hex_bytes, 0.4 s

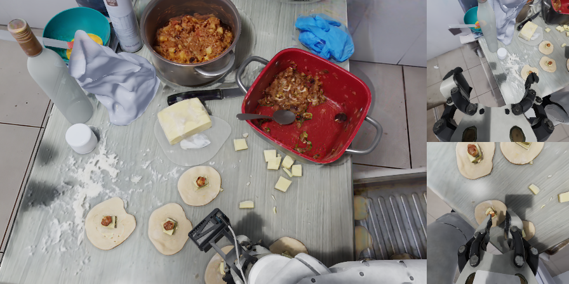R 42 741 78, -28 90 33, 73 -2 69, 28. L -410 555 215, 39 58 71, 86 3 -50, 120. Camera 815, 0 92 39, 100 0 0

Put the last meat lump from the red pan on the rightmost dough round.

A9BC667B776D7F68E0C28800800800800800800000
